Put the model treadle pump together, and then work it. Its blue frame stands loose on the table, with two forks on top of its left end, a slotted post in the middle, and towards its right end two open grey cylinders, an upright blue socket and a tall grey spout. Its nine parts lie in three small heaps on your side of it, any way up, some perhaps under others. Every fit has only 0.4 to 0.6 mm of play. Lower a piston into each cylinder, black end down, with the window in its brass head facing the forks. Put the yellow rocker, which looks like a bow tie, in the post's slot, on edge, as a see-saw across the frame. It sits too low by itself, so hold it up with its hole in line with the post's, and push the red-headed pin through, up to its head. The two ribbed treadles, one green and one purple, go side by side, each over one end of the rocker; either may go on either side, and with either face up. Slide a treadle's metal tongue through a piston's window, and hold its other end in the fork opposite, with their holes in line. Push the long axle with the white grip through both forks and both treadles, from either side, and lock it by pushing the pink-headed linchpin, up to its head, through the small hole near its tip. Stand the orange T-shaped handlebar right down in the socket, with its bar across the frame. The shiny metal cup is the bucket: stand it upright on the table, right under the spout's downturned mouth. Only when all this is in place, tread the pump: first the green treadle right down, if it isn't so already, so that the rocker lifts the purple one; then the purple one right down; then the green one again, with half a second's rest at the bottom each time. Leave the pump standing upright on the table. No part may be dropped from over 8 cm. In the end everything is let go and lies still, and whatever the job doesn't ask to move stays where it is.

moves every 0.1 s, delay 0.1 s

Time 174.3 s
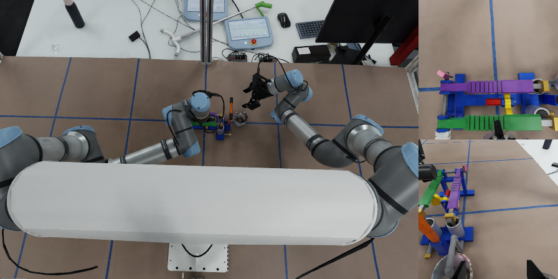C567 R548852458433574507511500599087 L498846422501598520600500495000

L500516501
L500516501
L499516501
L498513500
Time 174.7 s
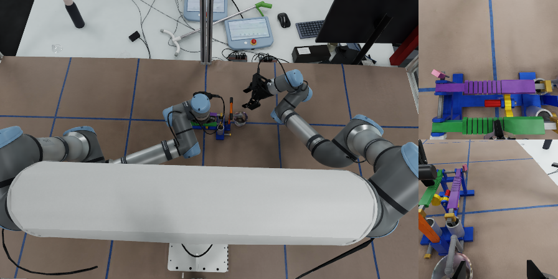C567 R548852458433574507511500599087 L499850422502598521600499495000

L498511500
L497508500
L497506500
L497505500
